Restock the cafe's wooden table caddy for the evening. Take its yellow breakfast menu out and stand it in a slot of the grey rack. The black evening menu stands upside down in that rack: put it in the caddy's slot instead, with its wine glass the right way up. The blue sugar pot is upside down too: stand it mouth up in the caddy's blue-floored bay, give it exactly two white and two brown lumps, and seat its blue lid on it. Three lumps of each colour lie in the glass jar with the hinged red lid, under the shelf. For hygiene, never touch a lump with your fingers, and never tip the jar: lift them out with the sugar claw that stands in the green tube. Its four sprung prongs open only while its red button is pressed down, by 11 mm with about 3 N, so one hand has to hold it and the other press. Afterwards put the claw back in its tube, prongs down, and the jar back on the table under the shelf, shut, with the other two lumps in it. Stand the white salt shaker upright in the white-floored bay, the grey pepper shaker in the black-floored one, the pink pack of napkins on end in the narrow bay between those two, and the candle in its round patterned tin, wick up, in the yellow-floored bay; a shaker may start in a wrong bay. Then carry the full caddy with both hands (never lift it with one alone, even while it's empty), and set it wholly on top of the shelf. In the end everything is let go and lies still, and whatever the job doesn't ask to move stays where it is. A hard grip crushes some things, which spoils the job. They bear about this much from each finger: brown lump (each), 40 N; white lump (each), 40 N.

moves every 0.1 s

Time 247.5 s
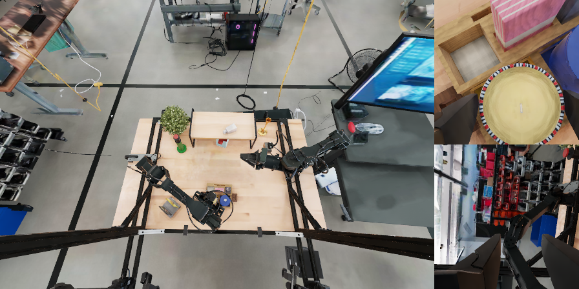C565 R523665311404510527513599510030 L491749277528587541584498446061

L500506500
L499505500
L499505500
L500505500
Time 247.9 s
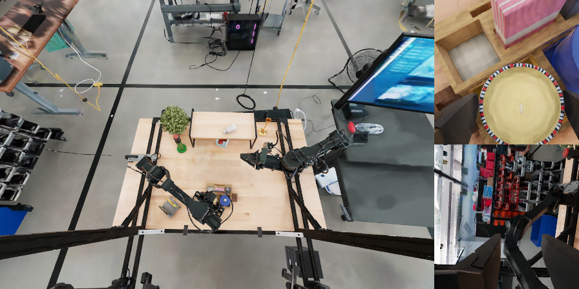C565 R523665311404510527513599510030 L491751277528587541584498446061

L500506501
L500504500
L500503500
hold
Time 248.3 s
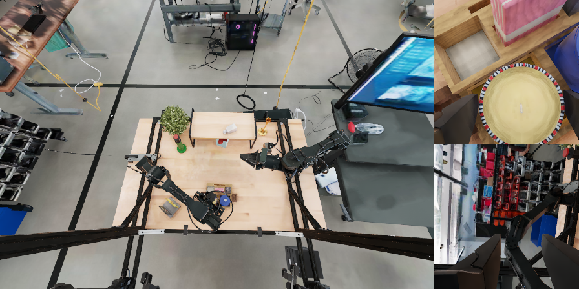C565 R523665311404510527513599510030 L491753277528587541584499446061

hold
hold
L500499500500500500514
L499500500500500500508
L500500500500500500505
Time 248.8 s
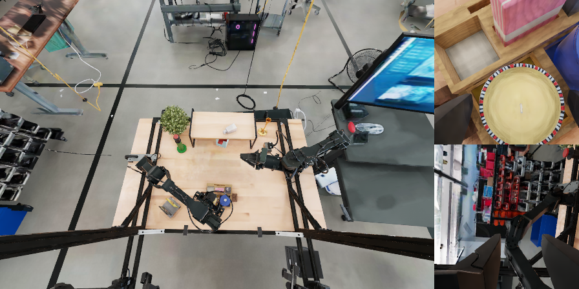C565 R523665311404510527513599510030 L491753277528587541584498446070

hold
hold
hold
L499496499
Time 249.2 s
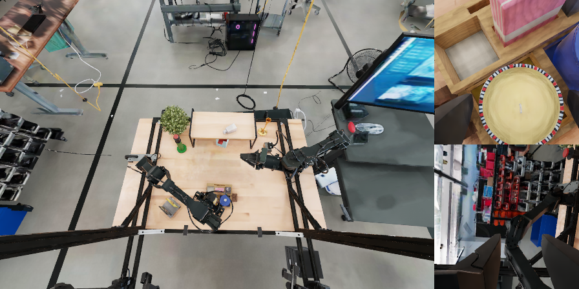C565 R523665311404510527513599510030 L491752277528587541584498446069

L498491499
L498488498
L498487497
L498488497500500500488
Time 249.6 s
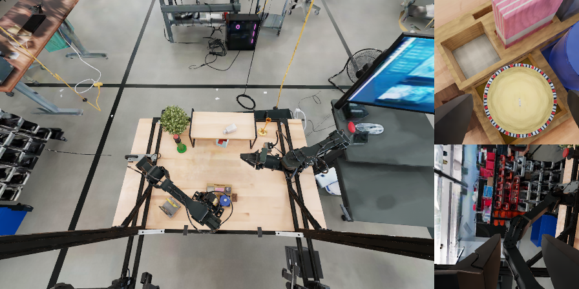C565 R523665311404510527513599510030 L491749276528587541584499446069

L497488497500500500488
L498487498500500500492
L498487498
L499487499
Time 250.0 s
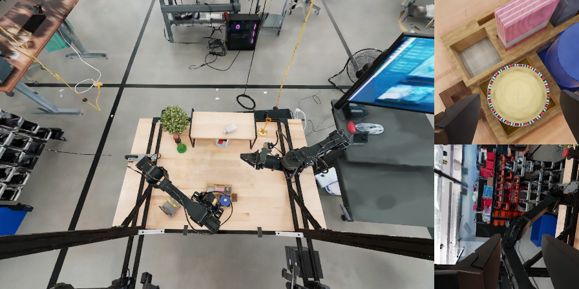C565 R523665311404510527513599510030 L490743276528587542584499446058

L500487499
L500492499
L500496499
hold
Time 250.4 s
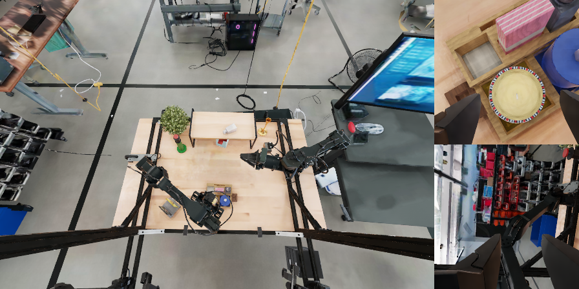C565 R523665311404510527513599510030 L490740275528587541584499446058

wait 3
L501499502
L504498505499501500500
L509498512498502501500
L514496519497503500500
L517494526497504500500
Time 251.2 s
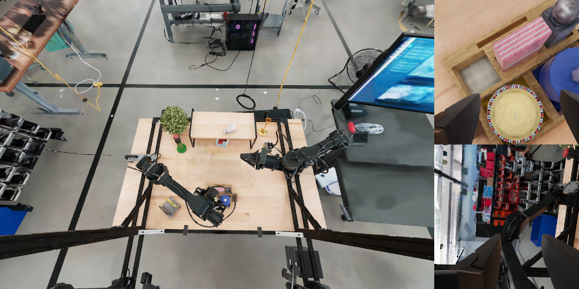C565 R523665311404510527513599510030 L494739281529588538583497444058

L519493531497505499500
L521491537496506498500
L522489543497507497500
L522487548498508496500
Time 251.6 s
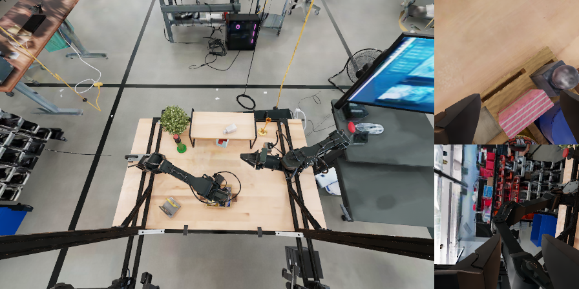C565 R523665311404510527513599510030 L503735296534589530577492437058

L520485552499509495500
L518484556500510494500
L514482560502510493500
L511481561504509492500
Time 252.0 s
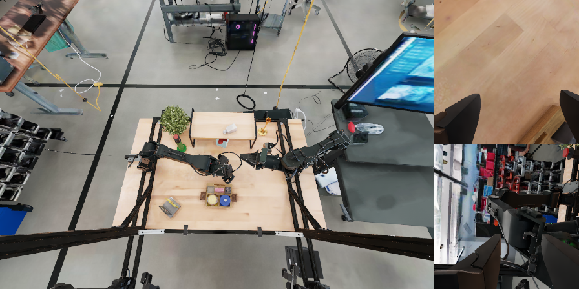C565 R523665311404510527513599510030 L510728319546585525568485428058

L507479562506509491500
L503478561508509491500
L498478560510508491500
L494479557511508491500
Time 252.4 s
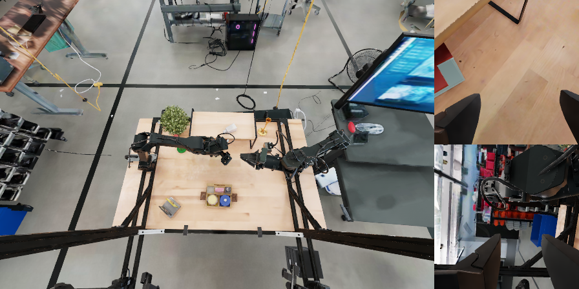C565 R523665311404510527513599510030 L511720343559576527557485419058

L491480553512507492500
L489481548512505493500
L488483541512504494500
L488486534511504496500
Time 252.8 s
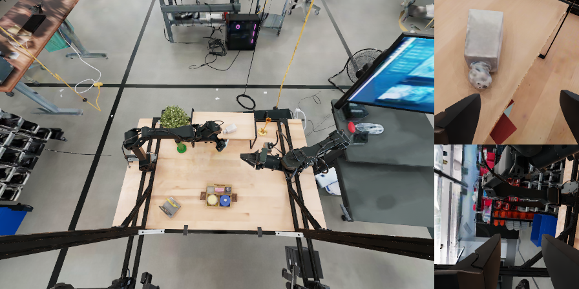C565 R523665311404510527513599510030 L507712362568565534550493413058

L489488527509503497500
L491490520507502497500
L494495512504501498500
L497499504
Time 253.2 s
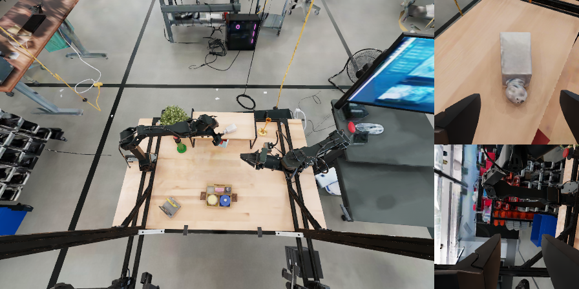C565 R523665311404510527513599510030 L504709369571560537547498412058

hold
hold
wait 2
L504503502
L507506504
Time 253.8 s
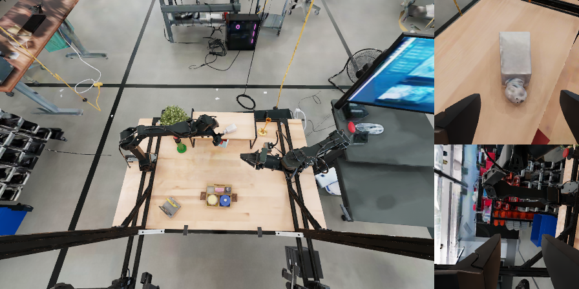C565 R523665311404510527513599510030 L504710369571560537547498412058

L509508504
L509507505
L509507505
L509508505
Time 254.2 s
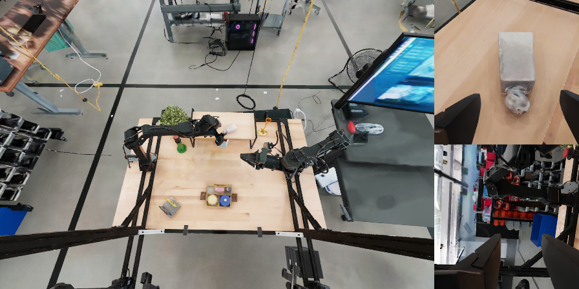C565 R523665311404510527513599510030 L508713371571560537547498412058

L509508504
L509508504
L510507505
L510507505
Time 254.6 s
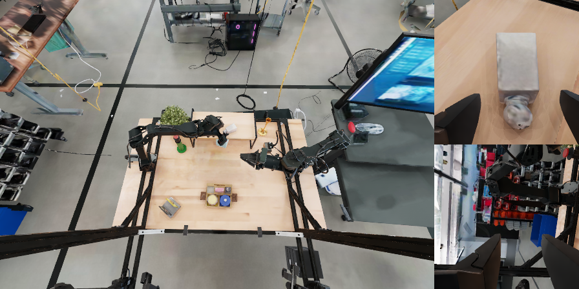C565 R523665311404510527513599510030 L511716373571560537547498412058

L509507506
L509507506
L509507505
L509506504
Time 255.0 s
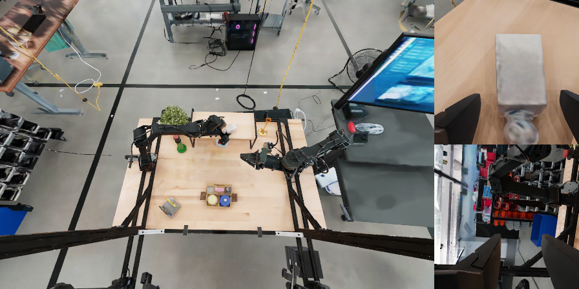C565 R523665311404510527513599510030 L515719375571560537547498412058

L508505504
L506506504
L504503502500500501466
L502501501500500501466
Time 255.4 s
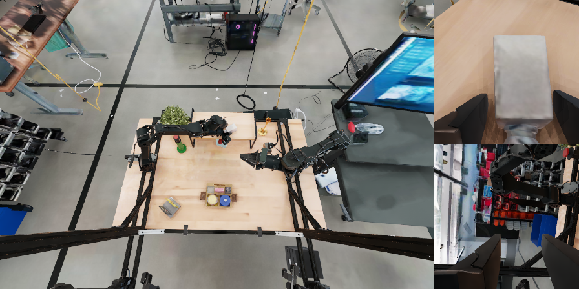C565 R523665311404510527513599510030 L517721376571560536547498412041

L500500500500500500477
L500501500501500500489
L500501500500500500489
L500500499500500500489
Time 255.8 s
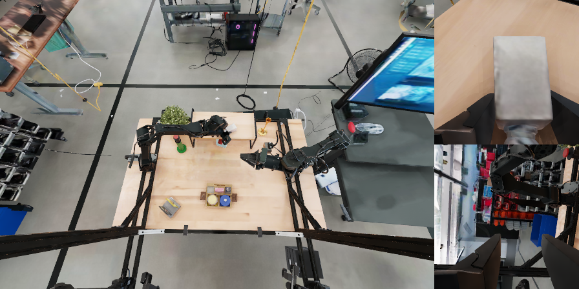C565 R523665311404510527513599510030 L517721376571560537547499412035

L500496500
L500492501
L500488500
L499488500
